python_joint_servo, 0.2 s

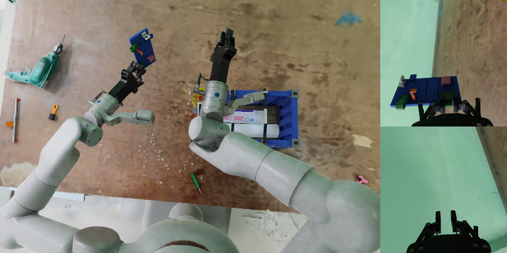R joints 133 6 -129 -99 -67 -30 63, 600 -8 396, 100 -4 -9, -6 43 -90, 17. L joints -13 65 15 -118 5 14 -25, 521 229 235, 85 -41 -32, -42 -17 -89, 11. Camera 265 32 1150, 12 2 -99, 16 -99 0
right.servo_j([2.319, 0.100, -2.256, -1.719, -1.165, -0.525, 1.107])
right.gripper.move(0.017)
left.servo_j([-0.222, 1.135, 0.270, -2.054, 0.093, 0.236, -0.443])
left.gripper.move(0.011)

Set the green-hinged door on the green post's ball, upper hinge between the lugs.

right.servo_j([2.300, 0.076, -2.268, -1.700, -1.206, -0.534, 1.122])
right.gripper.move(0.016)
left.servo_j([-0.446, 1.022, 0.422, -2.024, 0.265, 0.308, -0.544])
left.gripper.move(0.000)
